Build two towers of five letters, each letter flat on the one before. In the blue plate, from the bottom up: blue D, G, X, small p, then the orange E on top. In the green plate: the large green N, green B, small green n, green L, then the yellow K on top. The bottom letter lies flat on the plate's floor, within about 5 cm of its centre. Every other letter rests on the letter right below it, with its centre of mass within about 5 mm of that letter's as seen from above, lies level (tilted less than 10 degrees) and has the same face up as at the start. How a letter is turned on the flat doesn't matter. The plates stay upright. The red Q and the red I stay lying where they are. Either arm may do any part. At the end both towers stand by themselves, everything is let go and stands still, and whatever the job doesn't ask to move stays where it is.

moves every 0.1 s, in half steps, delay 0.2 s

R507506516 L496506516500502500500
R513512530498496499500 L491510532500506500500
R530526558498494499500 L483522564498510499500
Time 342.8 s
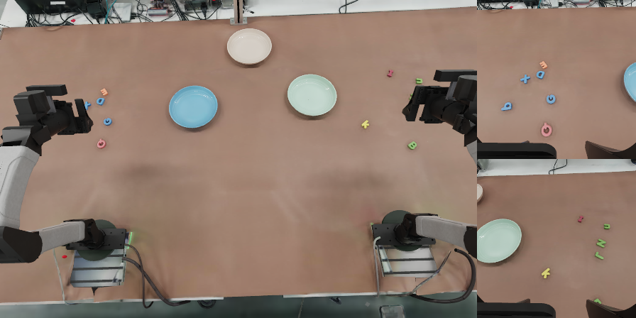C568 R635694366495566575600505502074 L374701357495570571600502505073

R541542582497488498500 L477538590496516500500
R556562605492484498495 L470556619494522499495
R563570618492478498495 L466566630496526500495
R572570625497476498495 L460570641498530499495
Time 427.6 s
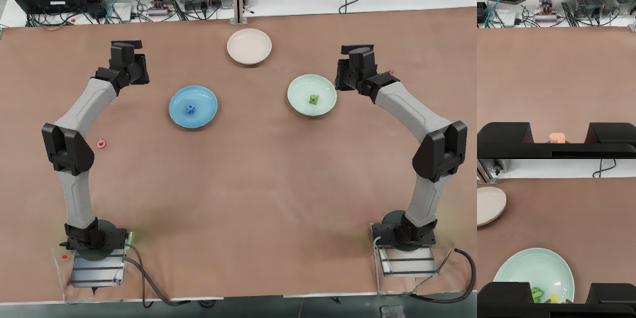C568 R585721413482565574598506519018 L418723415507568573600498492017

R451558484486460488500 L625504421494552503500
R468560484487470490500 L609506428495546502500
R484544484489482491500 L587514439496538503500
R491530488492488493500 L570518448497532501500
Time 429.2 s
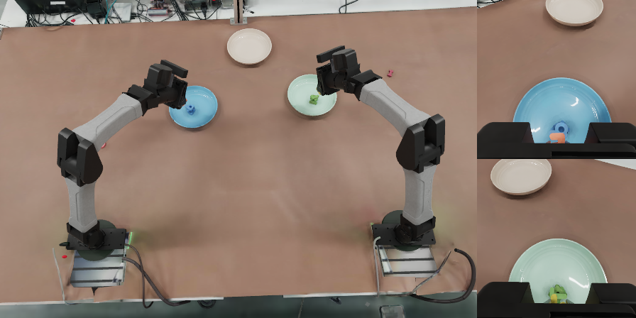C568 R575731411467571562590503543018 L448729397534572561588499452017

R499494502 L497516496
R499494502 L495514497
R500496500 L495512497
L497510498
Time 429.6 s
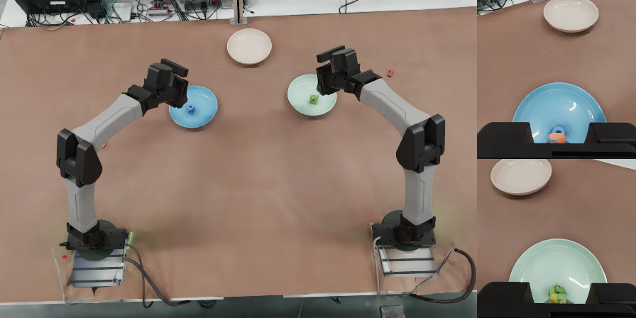C568 R575730411467571562590503543018 L448728397535571561587499451017

L497510498
L497510498
L497510498
L497508498
L498508499
L498506499
L498506499
L498506499
L498506499
L497506501
L497506501
L498506499
L498506499
L498506499
R496514511504500500500 L505522512500500500500
R490530522506500501500 L512538523503500499500
R489530524508500502500 L512538523
R485540526505500503500 L515540527
R486554524 L516528529509500496500
R487564523 L518520533510500494500
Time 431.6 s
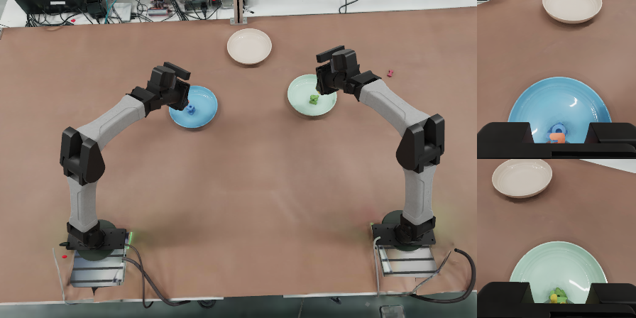C568 R574730413466569564590503544018 L448735397533574558587499451017

R489566519 L517518530510500494500
R492560514 L512520523507500495500
R495550509 L511516518506500497500
R498548508498500499500 L507514516506500497500
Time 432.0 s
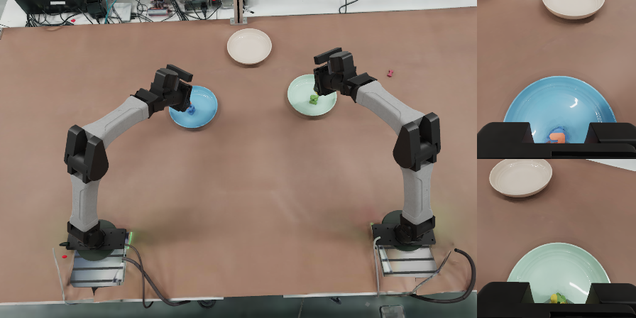C568 R573735414466569564590503544018 L449739399534573559587499451017

R500550504 L505518512
R500548504497500498500 L504526509503500499500
R501550503 L503526506
R500546504 L504518509
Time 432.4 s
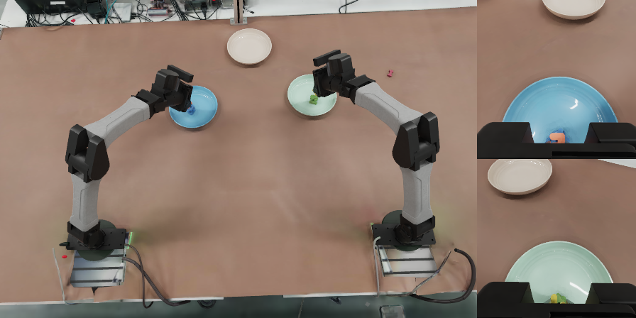C568 R573737414466569564590503544018 L449740399534573559587499451017

R500544504 L506512510
R499540506 L506510510
R499540506 L506508510
R499540506 L504508509
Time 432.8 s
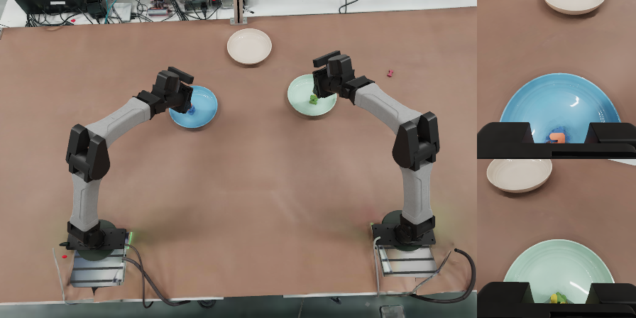C568 R573738414466569564590503544018 L449742399534573559587499451017

R499540506 L503506506
R498536503 L503504504
R499524502
R499506502
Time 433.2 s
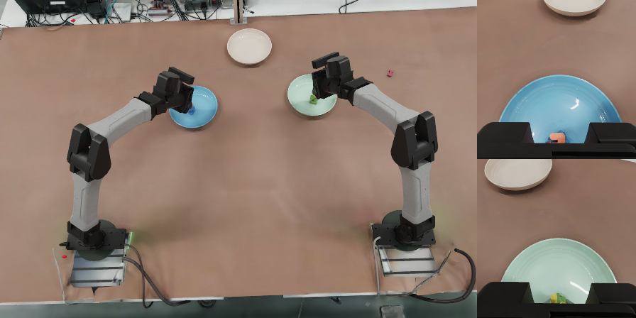C568 R573742414467571563590503544018 L450743400534572560587499451017

R499494502
R500496500
hold
R500496500
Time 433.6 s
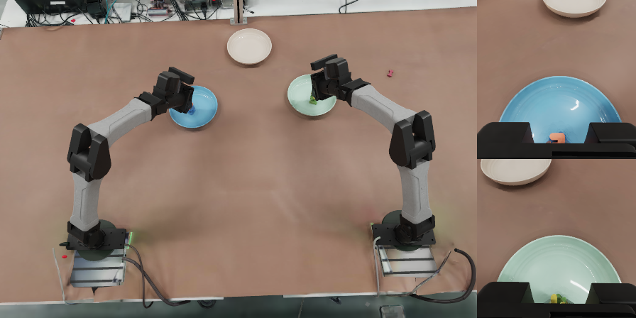C568 R573744414467571563590503544018 L450743400534572560587499451017

R502496501
R500496500
R500496500
R500496500
R500496500
R500496500500500500514 L498500499500500500514
R500496500500500500514 L498500499500500500513
R500496500500500500509 L498500499500500500508
